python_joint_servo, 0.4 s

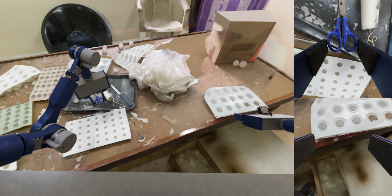R joints -105 -11 93 -139 48 51 69, 478 -458 110, 67 2 -75, 3 -100 0, 86. L joints -130 -104 109 -74 1 112 -55, 590 264 73, 7 0 -100, 52 -85 4, 51. Torso joints 205. Base. Camera 116 0 657, 65 1 -76, 1 -100 0
right.servo_j([-1.832, -0.198, 1.625, -2.420, 0.839, 0.891, 1.202])
right.gripper.move(0.086)
left.servo_j([-2.270, -1.823, 1.895, -1.289, 0.009, 1.958, -0.952])
left.gripper.move(0.051)
torso.move(0.205)
base.move(0.000, 0.000, 0.000)

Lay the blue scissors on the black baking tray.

left.servo_j([-2.358, -1.677, 1.822, -1.068, -0.081, 1.780, -0.810])
left.gripper.move(0.040)
